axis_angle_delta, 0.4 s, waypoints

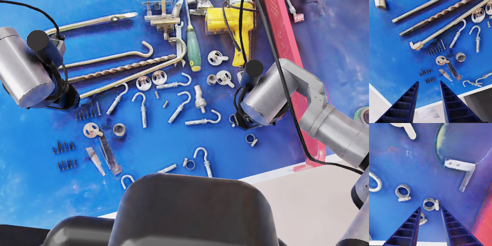R 323 -179 22, -1 0 -100, 40 -92 0, 38. L 300 275 170, 0 0 -100, -9 -100 0, 40. Camera 134 -13 1162, 15 1 -99, 8 -100 0

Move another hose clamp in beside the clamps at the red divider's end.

right position: 0.6 2.7 3.3; rotation: -0.03 -0.08 1.00 4.3; gripper: 3.9
left position: 0.0 0.0 0.0; gripper: 4.0
